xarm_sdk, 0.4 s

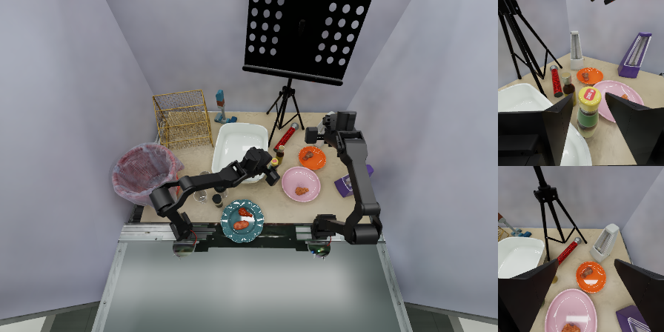R 360 -300 293, 78 1 -63, 2 -100 0, 86. L 278 -98 175, 51 -75 -42, -82 -57 0, 49. Camera -166 13 950, 48 0 -88, 0 -100 0
right.set_servo_cartesian([360.1, -299.7, 292.9, -179.8, -51.0, 0.8])
right.set_gripper_position(849)
left.set_servo_cartesian([277.6, -97.9, 174.9, 179.8, -64.9, -55.2])
left.set_gripper_position(483)

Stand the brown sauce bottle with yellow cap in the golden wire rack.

right.set_servo_cartesian([360.1, -299.9, 292.9, -179.8, -51.1, 0.8])
right.set_gripper_position(850)
left.set_servo_cartesian([282.4, -104.9, 168.1, 179.9, -64.7, -55.3])
left.set_gripper_position(34)
